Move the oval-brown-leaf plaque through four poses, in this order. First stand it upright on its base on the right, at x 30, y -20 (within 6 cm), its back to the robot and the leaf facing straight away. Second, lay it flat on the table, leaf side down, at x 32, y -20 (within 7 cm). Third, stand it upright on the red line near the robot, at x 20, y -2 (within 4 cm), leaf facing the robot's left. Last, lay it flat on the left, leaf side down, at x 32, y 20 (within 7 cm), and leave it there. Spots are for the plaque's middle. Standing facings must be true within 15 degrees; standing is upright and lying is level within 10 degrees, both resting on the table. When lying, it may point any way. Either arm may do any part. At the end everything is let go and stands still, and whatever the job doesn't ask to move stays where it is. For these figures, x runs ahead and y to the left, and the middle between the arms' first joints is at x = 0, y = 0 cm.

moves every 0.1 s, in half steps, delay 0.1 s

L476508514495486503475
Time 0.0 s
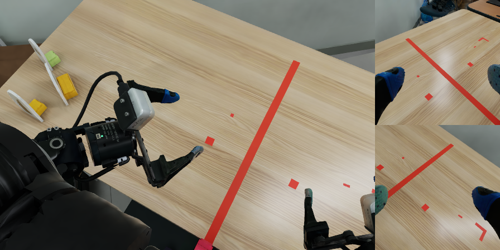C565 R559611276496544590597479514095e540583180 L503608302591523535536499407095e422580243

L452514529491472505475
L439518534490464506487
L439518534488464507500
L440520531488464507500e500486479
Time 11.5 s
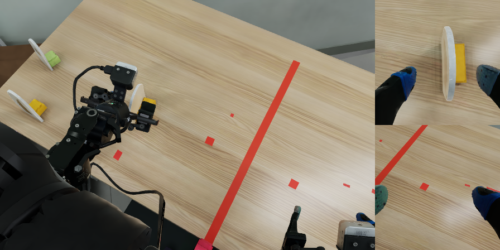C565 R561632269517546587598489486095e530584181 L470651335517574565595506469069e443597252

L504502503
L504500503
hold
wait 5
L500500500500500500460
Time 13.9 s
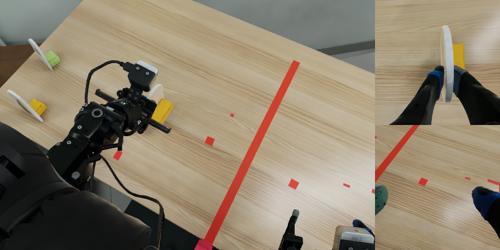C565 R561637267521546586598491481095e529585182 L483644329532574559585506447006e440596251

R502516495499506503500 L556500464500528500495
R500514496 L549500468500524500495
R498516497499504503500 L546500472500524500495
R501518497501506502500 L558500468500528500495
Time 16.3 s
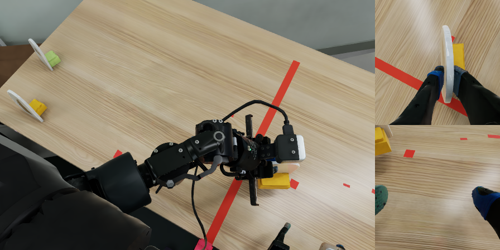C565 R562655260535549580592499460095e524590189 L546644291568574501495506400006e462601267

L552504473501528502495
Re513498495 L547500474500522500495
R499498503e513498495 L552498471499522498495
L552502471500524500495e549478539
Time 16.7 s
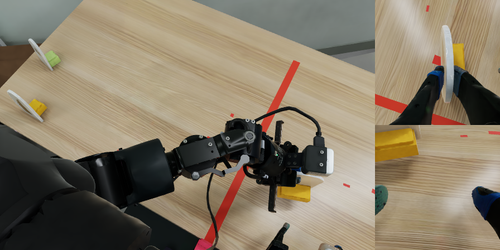C565 R562656260535549580591500459095e524591189 L556644285567574489477506403006e470599274

L549500473500522500495e549474542
L528516489503516501495
L517528493501508502495
L507532496500504504495
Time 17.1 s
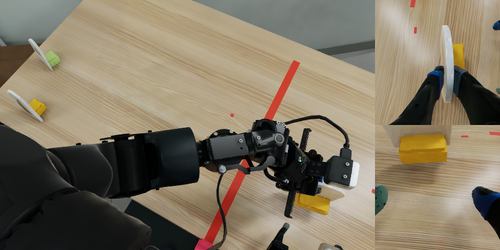C565 R562656260535549580591500460095e525591189 L565645280565573480464507407006e479595280

L507522496498504501495e519484517
L507518496e514484522
L505516502503504501495
L503516501
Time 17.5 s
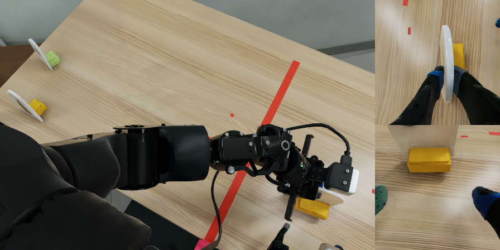C565 R562656260535549580591500460095e525590188 L566650279564574478461506408006e483592282

L508512498
L505514497500502500495
L502510499
L501504502
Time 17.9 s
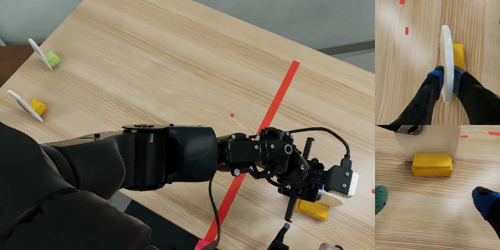C565 R562656260535549580591500460095e525590188 L568652278564573477460506408006e485591282

L498504501e504494507
L497504502
L497504502
L496504505
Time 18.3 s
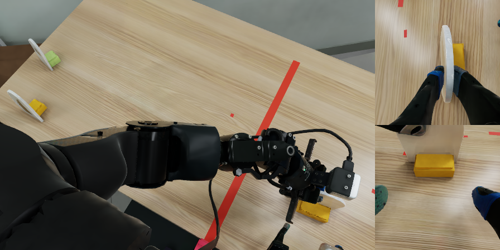C565 R562656260535549580591500460095e525590188 L568652278564573477459507409006e486591282

L497504504
hold
L497502499
L498502501
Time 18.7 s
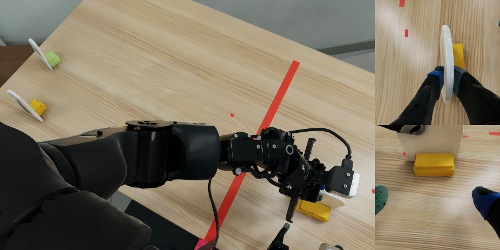C565 R562656260535549580591500460095e525590188 L568652278564573477460506409006e486591282

L498502501
L498502501
L498502501
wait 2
L497502499498500501540
L498502501498500501540
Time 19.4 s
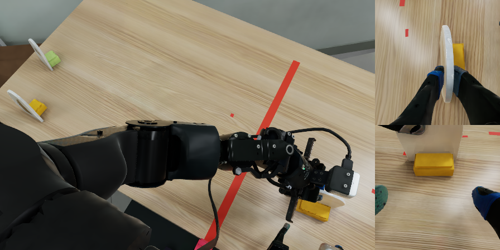C565 R562656260535549580591500460095e525590188 L568652278564573477460506409011e486591283

L502498499500500500529
L506494494499502498510
L504494495
L503496498
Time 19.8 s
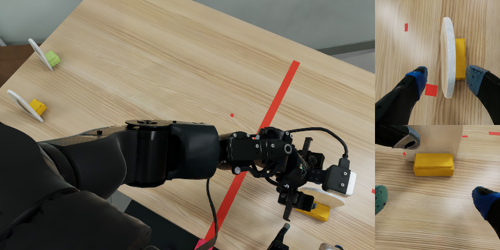C565 R562656260535549580591500460095e525590188 L567653279563574477460506409044e486591283

L504496500
L503496498
L490470503
L475446509
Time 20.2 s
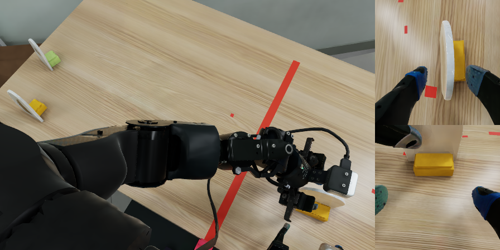C565 R562656260535549580591500460095e525590188 L567651279563575477459506409044e484591284

L472432511
L483458498
L471470502502502503500
L448472509502502512500e455490530
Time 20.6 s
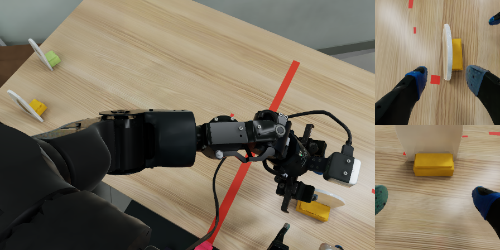C565 R562656260535549580591500460095e525591189 L563641281563575478459507409044e477591288

L438464516504502511500e449484536
R510512522 L437470519508504514500
R522524543 L435478516507506517500
R529526555 L432482518507506517500
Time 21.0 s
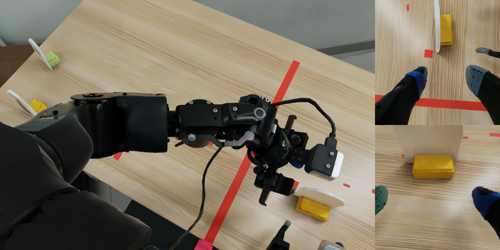C565 R565657264536548580591499459095e527592192 L548636284552583479456504410044e467589293

R512518534 L459488514505502509500
R507520528 L461488513505502509500
R507526533 L443484513506504515500
R513526543 L430482523508504518500
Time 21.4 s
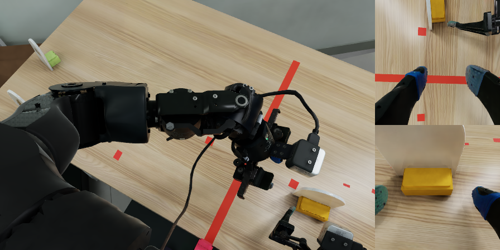C565 R568661270536549579591499459095e530596198 L539634286545587480454503411044e462587295

R506514531 L459488514506502510500
R497508511 L459488514506502510500
R491506500e508498498 L443486516506504515500e470470519
R493504499e509498495 L435486523507504517500e464466522
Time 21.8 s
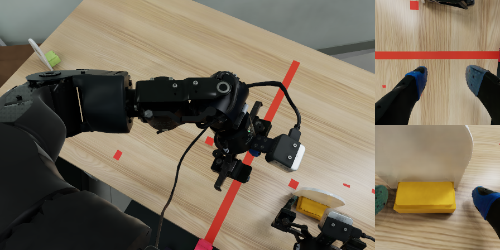C565 R570663276536548580591500459095e532598204 L528632289535592483451502413044e456584298

R498504497 L457490513506502510500
R500502496 L465492508505502509500
R496502497 L464492506503502510500
L466494510503502510500
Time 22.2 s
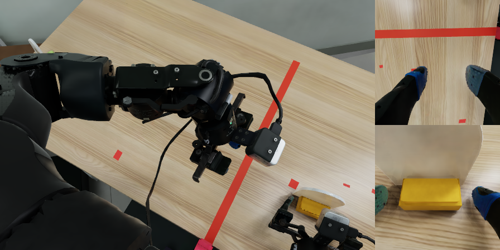C565 R569664275535549580592500460095e533598203 L518630292527595486450501413044e451579301

L474494507502502508500
L478496506504502507500e490480510
L480496505503502505500e491480509
L484496504
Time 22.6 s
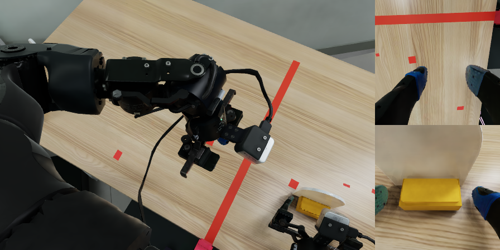C565 R569664275535549580592500460095e533598203 L513629293521597487449500414044e448576302

L486496503502500503500
L483498503500500504500
L483498503500502504500
L489498504
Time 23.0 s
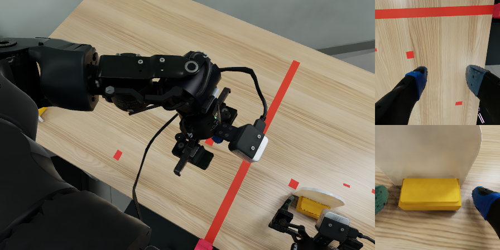C565 R569664275535549580591500460095e533598203 L510628294519597488448500414044e447575302

hold
hold
hold
hold
R501500502500500500460
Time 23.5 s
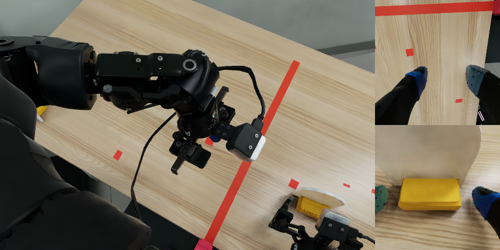C565 R569664275535549580591500460095e533598203 L510628294519597488448500415044e446574302

R501500502500500500460
R500500500500500500460
R499500498500500500460
R500500500500500500460
